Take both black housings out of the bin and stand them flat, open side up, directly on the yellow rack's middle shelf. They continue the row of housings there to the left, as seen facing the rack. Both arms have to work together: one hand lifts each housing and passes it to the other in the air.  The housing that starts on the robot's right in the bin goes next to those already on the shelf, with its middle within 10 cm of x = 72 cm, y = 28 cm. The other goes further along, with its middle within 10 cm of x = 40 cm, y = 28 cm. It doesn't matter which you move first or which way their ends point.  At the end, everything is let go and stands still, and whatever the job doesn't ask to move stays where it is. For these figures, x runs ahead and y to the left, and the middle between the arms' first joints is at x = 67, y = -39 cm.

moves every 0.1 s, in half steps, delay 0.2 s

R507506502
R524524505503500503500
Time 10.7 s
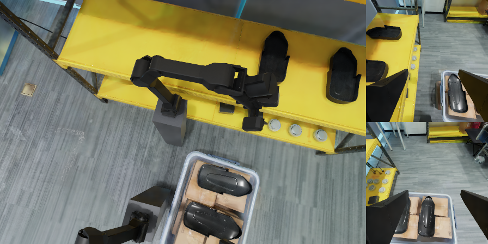C578 R538674174572567482475502403087 L570674297569569480478495403086

R549552511506502506500
R569582520508502509500
R581610533511502512500
R585634546511502514500
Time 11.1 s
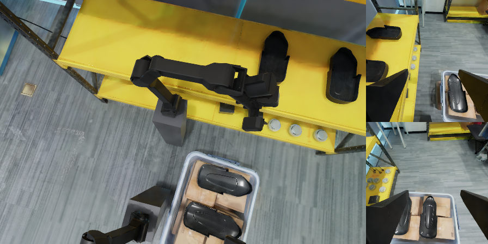C578 R548686177569571484474504404087 L570674297569569480478495403086

R582658560509502516500
R569680575508504517500
R547692585508504517500
R522702590505504517500
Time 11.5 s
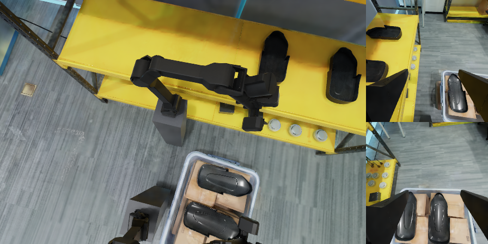C578 R562719191560579487471507405087 L570674297569569480478494403086

R495702590504504516500
R469696587501506516500
R447686575500504514500
R433666561497504511500
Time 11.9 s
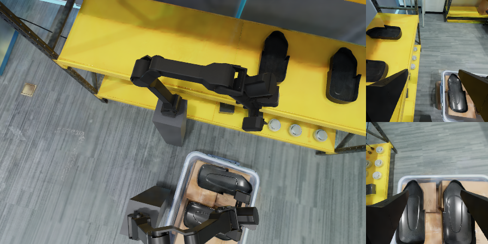C578 R558758208550585487467505406087 L570674297569569480478494403086

R427642548497504508500
R427616533496502507500
R434590521497502506500
R449564513
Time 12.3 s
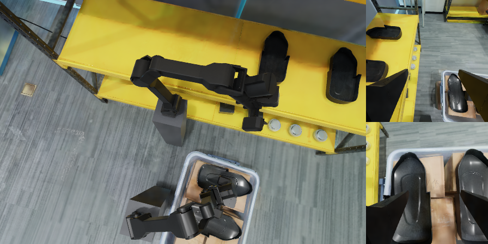C578 R544784217545588484466500406087 L570674297569569480478494403086

R467536506499502501500
R487514501
hold
hold
